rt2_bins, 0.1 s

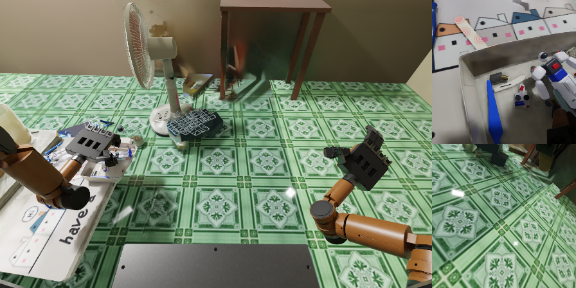R 664 -518 148, 72 15 -68, -16 99 5, 150, tips -94 -46 167, -184 -207 115, -161 -231 111, -37 -90 43, -19 -109 35. L 737 492 43, 17 3 -99, 91 38 17, 71, tips -95 70 153, -117 143 154, -94 163 152, -37 91 42, -19 109 34. Base. Camera 97 -1 786, 69 0 -73, 0 -100 0

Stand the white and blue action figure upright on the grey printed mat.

0 128 128 128 128 128 128 0 128 128 128 128 128 128 128 128 128 128 128 128 128 128 128 128 128 127 128 128 128 137 128 128 128 128 128 128 128 128 128 128 128 128 128 128 128 128 128 128
